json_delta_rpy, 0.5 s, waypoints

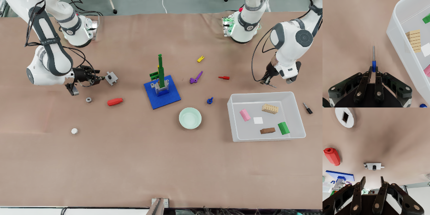R 321 -330 86, -42 58 -70, -77 -63 -6, 50. L 355 583 46, 0 0 -100, 89 -46 0, 12. Camera 871 50 1022, -35 -4 -94, 0 100 -4

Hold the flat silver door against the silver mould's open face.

{"right": {"position": {"x": -17.4, "y": 24.2, "z": -44.0}, "rotation": {"roll": -0.1, "pitch": 0.0, "yaw": -0.5}, "grip": 0.40}, "left": {"position": {"x": 0.0, "y": 0.1, "z": 0.0}, "grip": 0.00}}
